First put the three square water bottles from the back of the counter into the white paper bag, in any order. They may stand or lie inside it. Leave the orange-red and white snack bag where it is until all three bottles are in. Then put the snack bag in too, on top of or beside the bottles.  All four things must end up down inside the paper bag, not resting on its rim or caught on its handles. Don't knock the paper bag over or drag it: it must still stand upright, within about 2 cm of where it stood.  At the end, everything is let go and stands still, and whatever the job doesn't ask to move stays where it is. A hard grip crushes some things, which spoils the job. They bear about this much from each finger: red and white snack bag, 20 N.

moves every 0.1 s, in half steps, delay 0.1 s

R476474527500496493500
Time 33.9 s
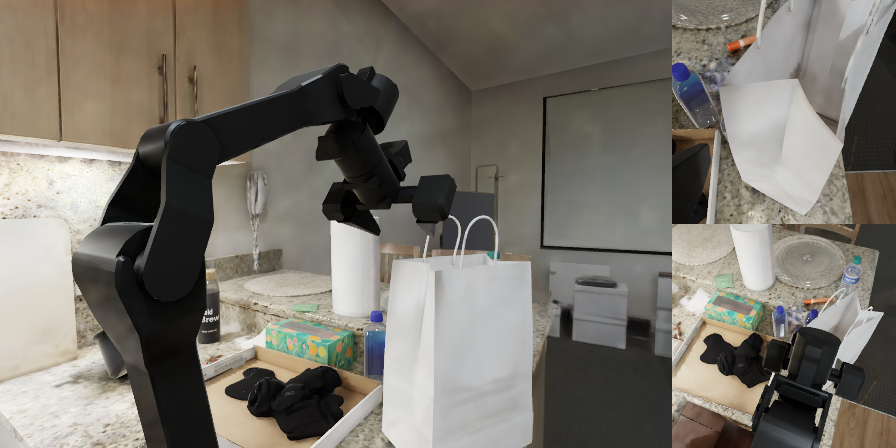C503 R527513388546565561581498441087

R453448553499494487500
R440434566502492482472
R443434564503494481472
R441436564504494479486
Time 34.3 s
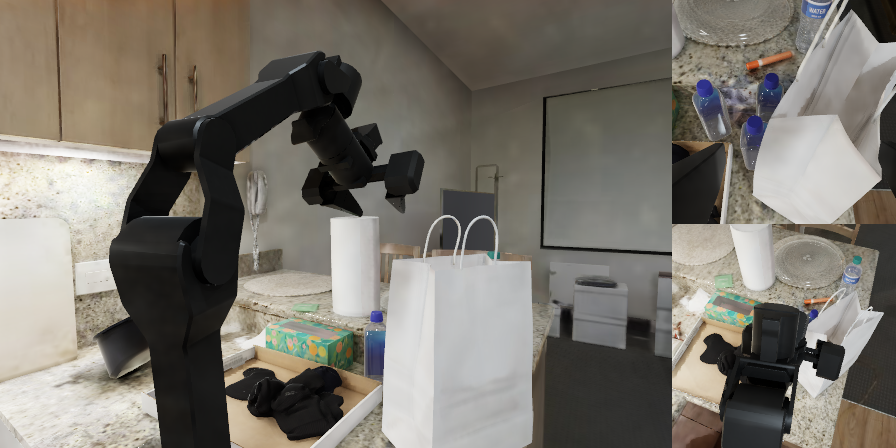C503 R516502400549559564583489446051

R440434562507496478507
R463458536506498487500
R488486511
hold
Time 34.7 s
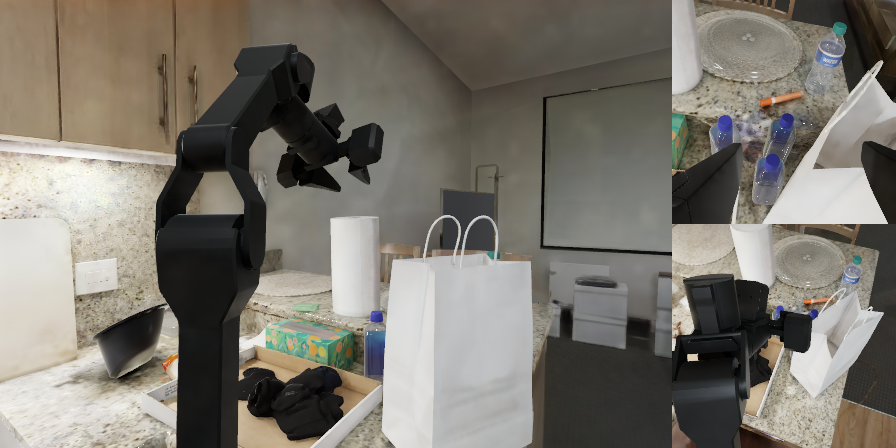C503 R509494408554553566583482447057

hold
R504510517499498502500
R509540560497494505500
R520586614492488509500
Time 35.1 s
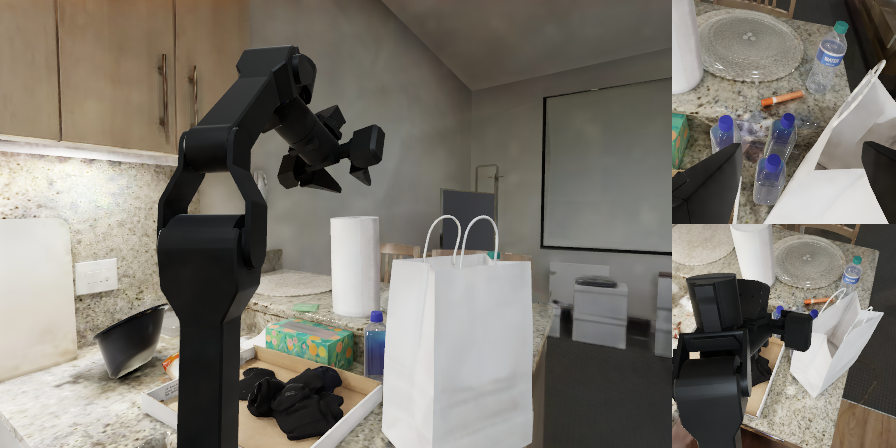C503 R510496412552554566584483448057

R528632655488484516500
R537670667487480520500
R540692658489480521500
R541702634490480520500
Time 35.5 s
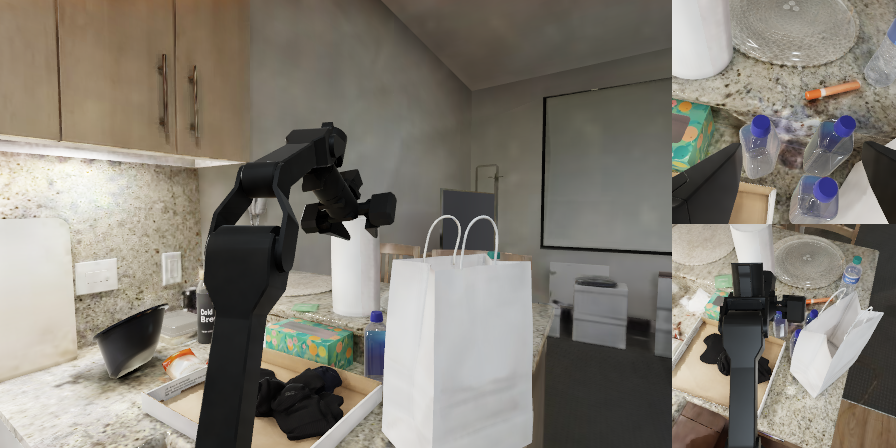C503 R518534447534567567592492462057

R538692602493482519500
R527656566495486516500
R514598537498492511500
R506536513
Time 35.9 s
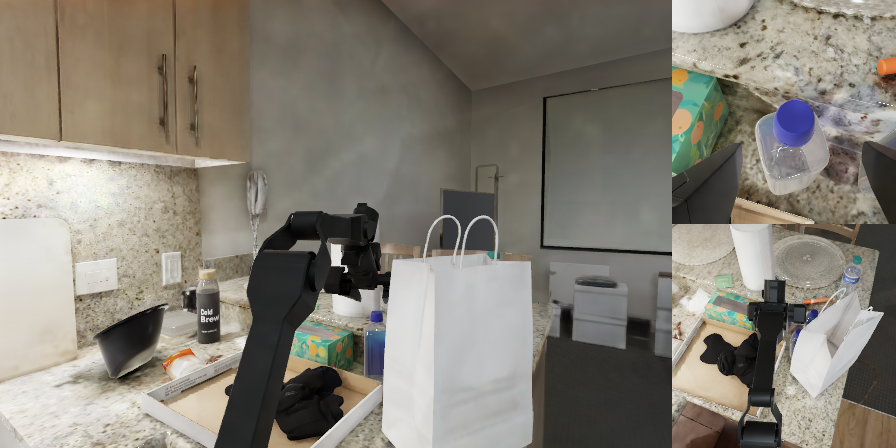C503 R522562458522572566595500469057

R502504504
hold
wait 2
R507512519
R517546551497500501500
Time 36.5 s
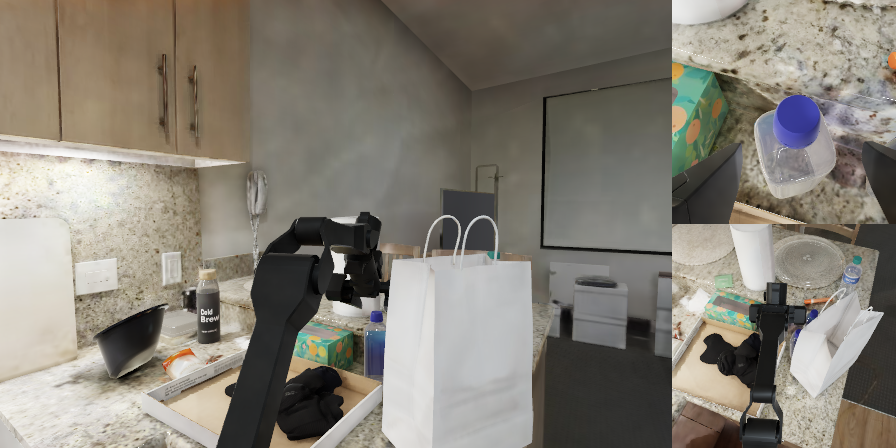C503 R523562460522571567595500469057

R519556559
R510538532
R502508508
hold
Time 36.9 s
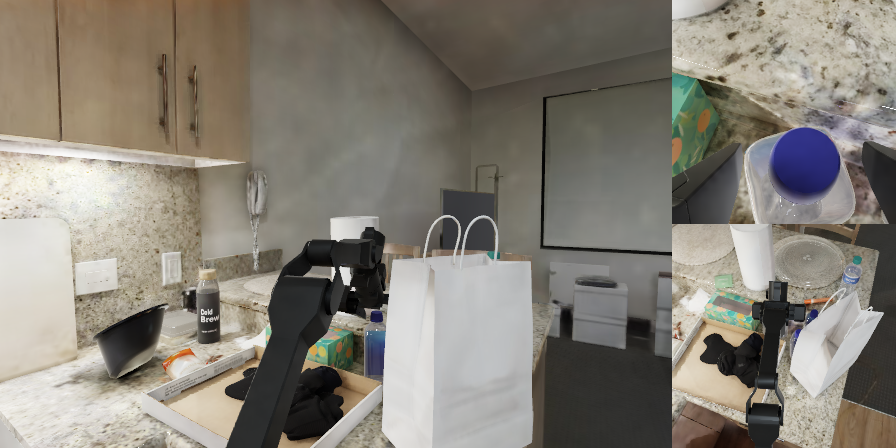C503 R525571467521573565595500469057

hold
hold
hold
R501498498502500501494
R501502498500500500494
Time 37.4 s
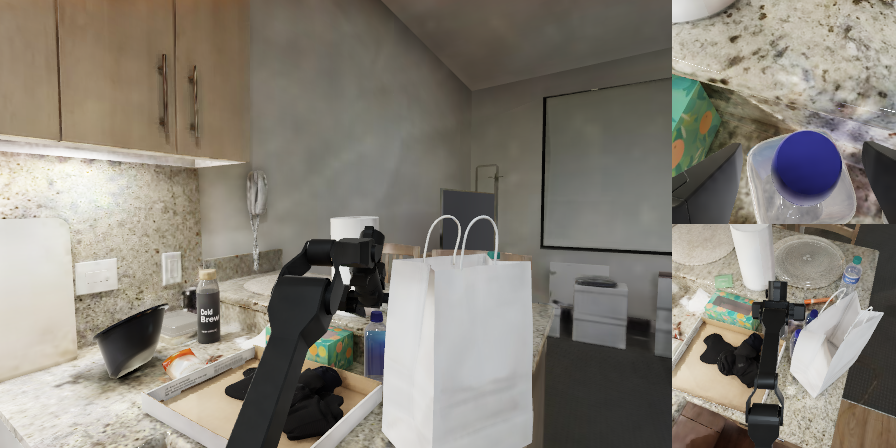C503 R525570467521572566595500469054

R499502502500500500488
R500498500500500500488
R500500500500500500488
R503502499500500500488
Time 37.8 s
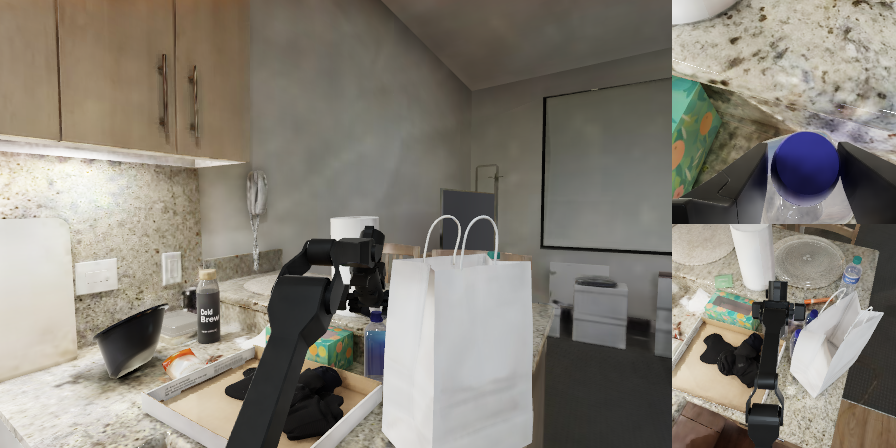C503 R525570467521572566595500469035

R500474493503500499488
R500454486506502499488
R500422474509504496488
R497404467512506496494
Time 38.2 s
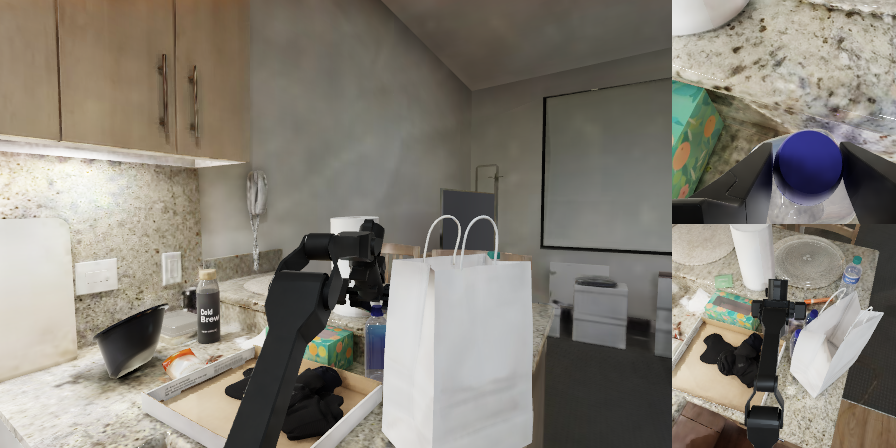C503 R525562465522570568595500469027

R492398464514506497488
R490396463515504498494
R488400462515502498494
R487402461514502497494
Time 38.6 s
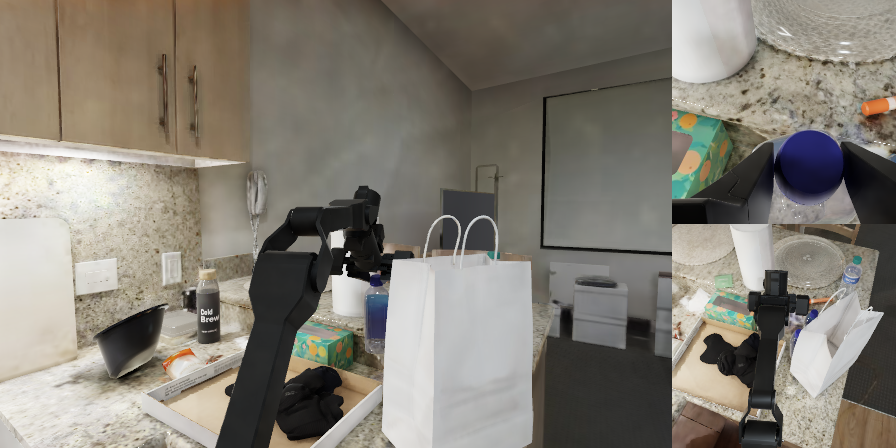C503 R523539457526561575594502466027

R489400458517502496504
R485402455517502496500
R485404453518502495500
R489404450516502493500
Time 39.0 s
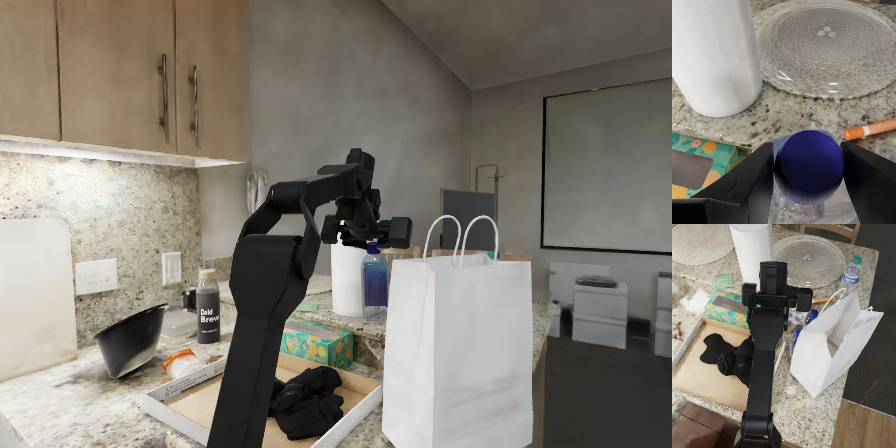C503 R520522449528553580594503465027

R494404446517502492500
R495404445517502492500
R500408441516502489500
R502408440516502486500
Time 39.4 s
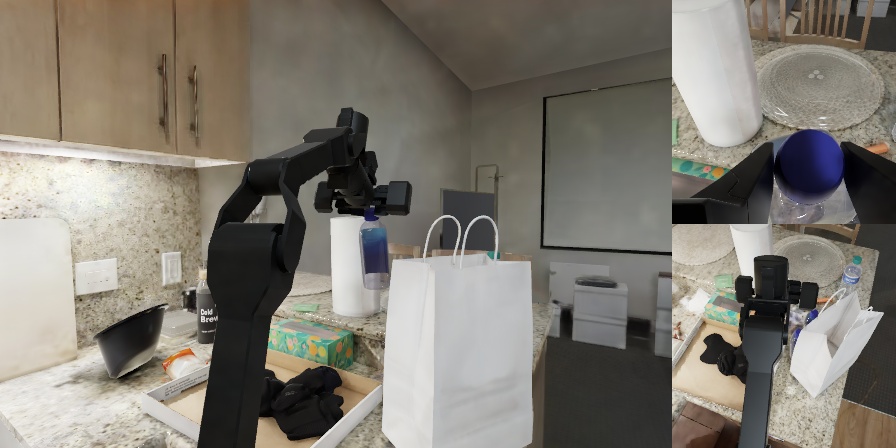C503 R519503439532541585593502464027

R510412435515506484500
R514412433516508482500
R520416430514510481500
R526418429513510480500
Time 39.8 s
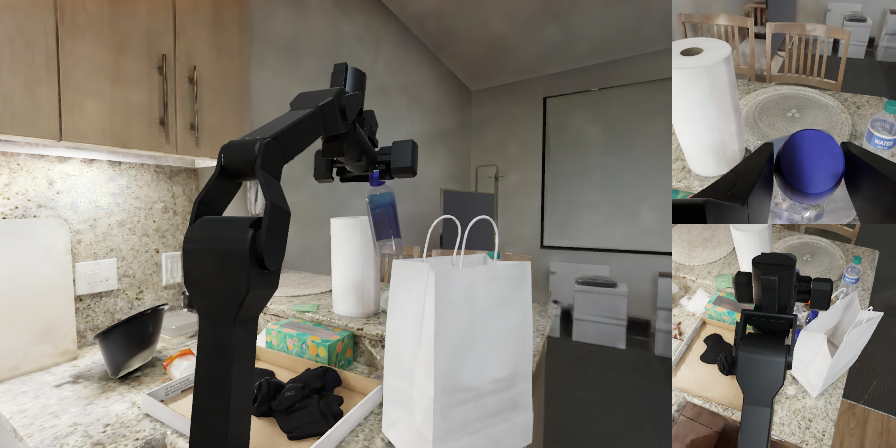C503 R522485426540528587591495460027

R531424428510514476500
R532424426509516475500
R535430425507518474500
R539430423507520474500
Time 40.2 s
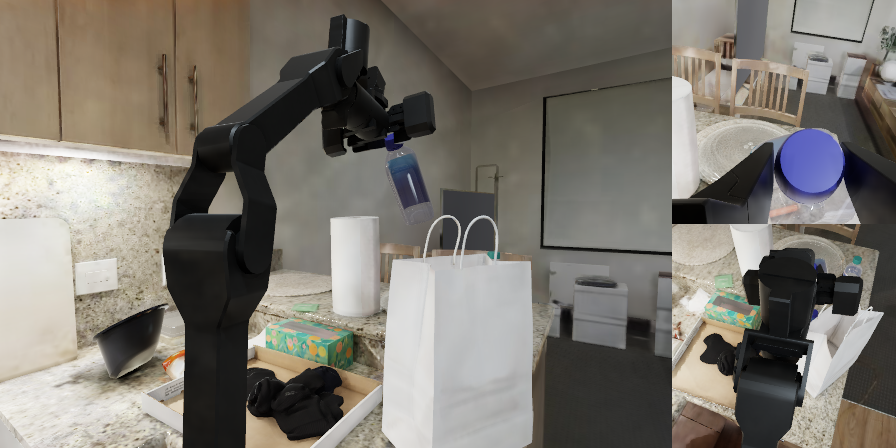C503 R529470412552515584585483450027

R538434420505522473500
R541436417503524473500
R523460448501516484500
R508486484502506494500
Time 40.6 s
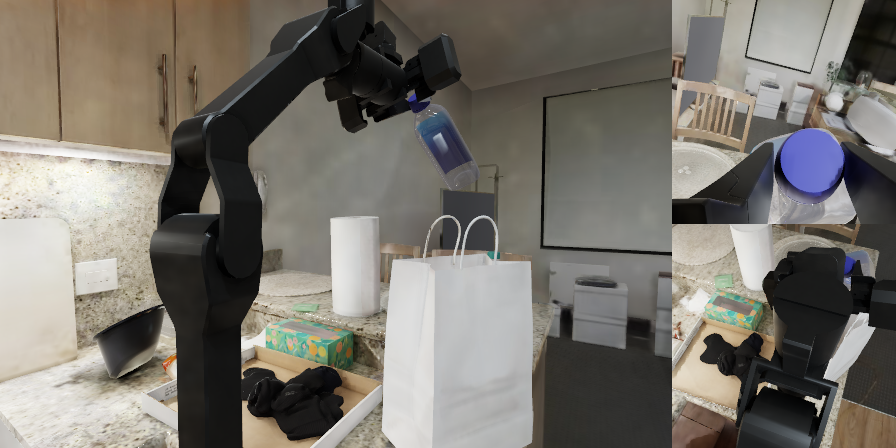C503 R536458397565503576573471438027

hold
hold
hold
hold
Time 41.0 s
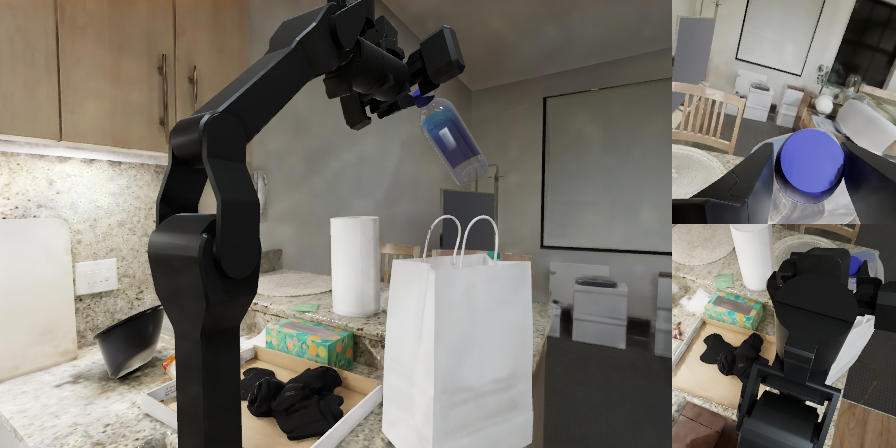C503 R536459398565502576573471438027

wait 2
R506516509498500506500
R525560528492504524500
R544618551488512545500
R557670564483520560500
R556704561479530567500
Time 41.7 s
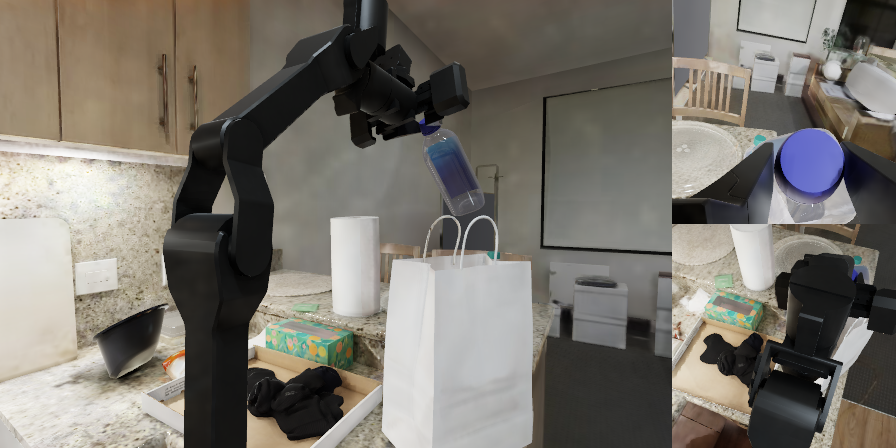C503 R543479406567525570574486434027

R546718548475536567500
R531712529474540560500
R519684512475538548500
R509644501479532534500
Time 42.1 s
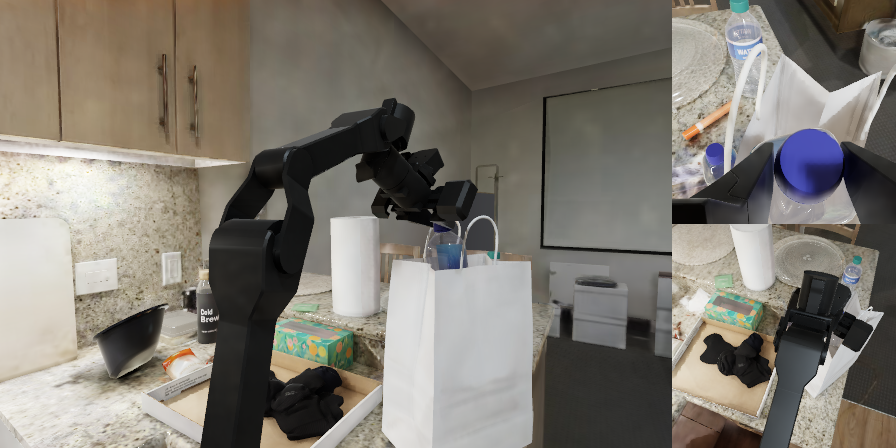C503 R549524412563565542554501416027

R502586497487522520500
R501536498495510508500
R501506498
hold
